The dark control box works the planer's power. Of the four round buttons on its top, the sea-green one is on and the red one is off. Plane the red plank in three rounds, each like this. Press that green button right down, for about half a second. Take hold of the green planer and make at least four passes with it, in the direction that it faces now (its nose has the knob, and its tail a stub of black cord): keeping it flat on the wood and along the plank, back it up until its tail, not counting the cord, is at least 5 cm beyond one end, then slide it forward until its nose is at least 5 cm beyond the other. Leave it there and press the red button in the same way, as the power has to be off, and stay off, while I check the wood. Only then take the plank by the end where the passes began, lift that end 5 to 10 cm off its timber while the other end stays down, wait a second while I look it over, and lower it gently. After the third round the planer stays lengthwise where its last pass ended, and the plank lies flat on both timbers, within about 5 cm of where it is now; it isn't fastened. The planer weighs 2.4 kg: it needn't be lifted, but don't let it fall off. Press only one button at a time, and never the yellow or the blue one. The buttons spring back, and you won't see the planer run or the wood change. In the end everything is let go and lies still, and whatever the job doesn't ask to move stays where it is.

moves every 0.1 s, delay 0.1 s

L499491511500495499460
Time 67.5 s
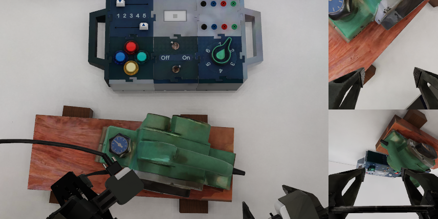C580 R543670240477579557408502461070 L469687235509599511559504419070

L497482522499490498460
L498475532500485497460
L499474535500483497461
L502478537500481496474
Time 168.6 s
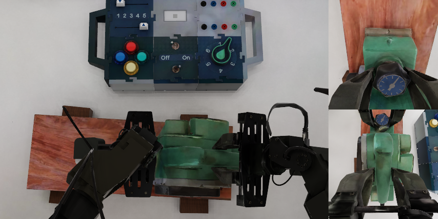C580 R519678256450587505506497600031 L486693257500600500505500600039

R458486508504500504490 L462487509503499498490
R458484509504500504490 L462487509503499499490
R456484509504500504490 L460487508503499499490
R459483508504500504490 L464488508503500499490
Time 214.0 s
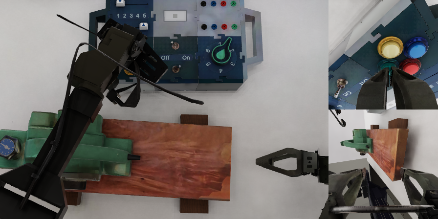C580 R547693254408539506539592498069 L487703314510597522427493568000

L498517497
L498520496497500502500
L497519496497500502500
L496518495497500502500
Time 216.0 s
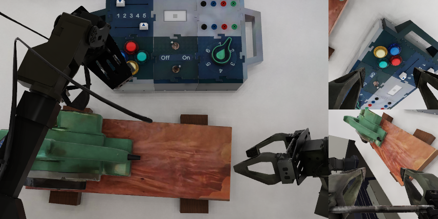C580 R531673255418557493548574546069 L471678303509599513448494585069

R461486506515487492500 L463486483500509502500
R461487506514488493500 L464486482500509502500
R459489506514488493500 L464486482500510501500
R459489507514489494500 L463488482500510502500
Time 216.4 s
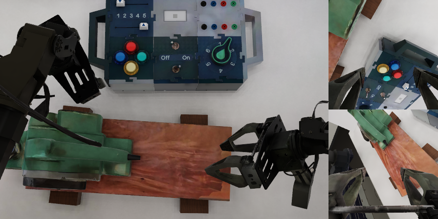C580 R518669256425565491546561564069 L460676297508599509459495591069

R459490506514489494500 L463489482500509502500
R458490506513489494500 L463489483500509502500
R458490507513489494500 L463490482500510502500
R458491507513488494500 L463490482499510502500
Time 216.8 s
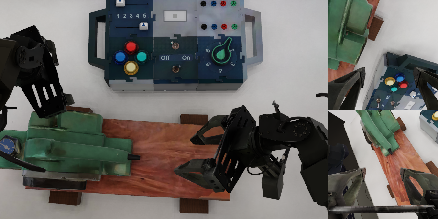C580 R504665257431572492540548578069 L448674290507600507472496596069

R457493506513488494500 L463490482499509502500
R457494506513488494500 L463492480499509502500
R457494506513488494500 L464493479499510503500
R457494507513488494500 L464494478499510503500
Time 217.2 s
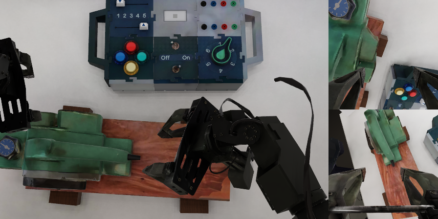C580 R491663258437578493532533589069 L436672283506600504484497599069

R456494507513488494500 L465496477499510503500
R456494506513488494500 L467498475499510503500
R469496504509492496500 L477498483500506502500
R472498504509492496500 L483501484500504502500
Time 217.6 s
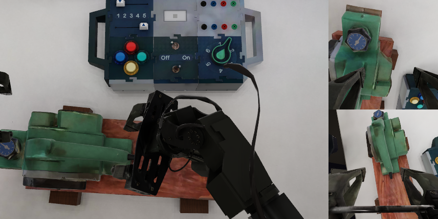C580 R478661258444582496522520596069 L426672275504600501496499600069

R473499506510492496500 L486504482500505502500
R471499504510492496500 L488505481500505502500
R478500502507494498500 L489503487500503501500
R483502502506494498500 L493503489500503501500
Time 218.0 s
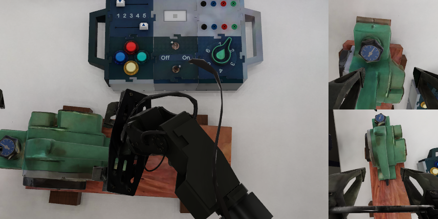C580 R471661259448585499516510598069 L423674269503600501501499600069

R486505504506495498500 L494504490
R485506502507494498500 L495505490500502501500
R486505502506494499500 L496504491
R487504501506494500500 L496503493499502501500
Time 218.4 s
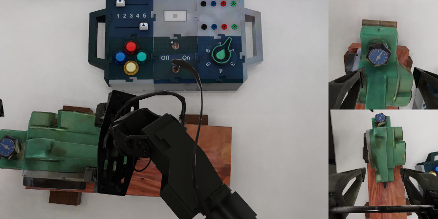C580 R468663260450587501512506599069 L423675266502600500503500600069

R489503502505495500500 L496503493
R489502502505496499500 L495502494
R489503501505496499500 L495503494
R488503501505495500500 L495503495500501501500
